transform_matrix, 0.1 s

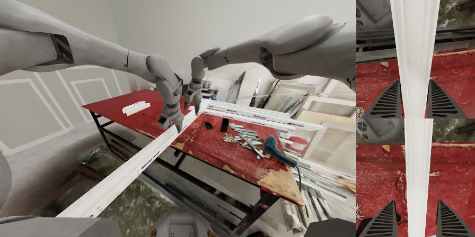R 569 -62 274, 32 5 -95, 51 83 22, 90. L 417 52 222, 44 -3 -90, 51 83 23, 61. Base. Camera -103 26 595, 87 1 -49, 1 -100 0
right matrix: -0.796 0.514 0.320 0.569 0.557 0.829 0.052 -0.062 -0.239 0.220 -0.946 0.274; gripper: 0.090
left matrix: -0.738 0.511 0.441 0.417 0.558 0.830 -0.028 0.052 -0.380 0.225 -0.897 0.222; gripper: 0.061
base: 0.000 0.000 0.000

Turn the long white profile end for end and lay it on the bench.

right matrix: -0.791 0.523 0.316 0.568 0.564 0.824 0.049 -0.060 -0.235 0.217 -0.948 0.270; gripper: 0.092
left matrix: -0.739 0.511 0.440 0.417 0.557 0.830 -0.028 0.052 -0.379 0.225 -0.898 0.222; gripper: 0.023
